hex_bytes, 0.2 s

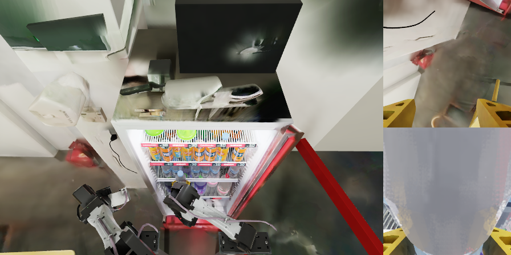R -71 1132 410, -3 24 97, 100 2 3, 54. L -372 936 267, -11 88 47, 34 48 -81, 54. Camera 1448, -1 82 57, 100 1 0

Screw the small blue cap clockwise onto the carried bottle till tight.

7D48238117C781580ADBC7C081181F8177EF7AE6C3
